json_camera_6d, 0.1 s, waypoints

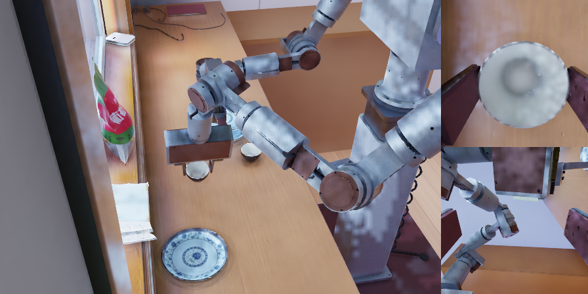R 6 -91 1190, 17 54 -82, 2 84 55, 79. L -58 54 1190, -6 51 86, 99 -10 13, 60. Camera 867, 0 -79 -62
{"right": {"position": [0.006, -0.091, 1.190], "rotation": [-0.986, 0.105, -0.131, 0.016, 0.835, 0.550], "gripper": 0.079}, "left": {"position": [-0.058, 0.054, 1.190], "rotation": [-0.154, -0.855, 0.495, 0.986, -0.100, 0.134], "gripper": 0.060}}

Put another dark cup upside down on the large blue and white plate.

{"right": {"position": [0.006, -0.091, 1.190], "rotation": [-0.986, 0.108, -0.131, 0.016, 0.829, 0.559], "gripper": 0.080}, "left": {"position": [-0.043, 0.036, 1.179], "rotation": [-0.139, -0.948, 0.288, 0.986, -0.105, 0.130], "gripper": 0.040}}
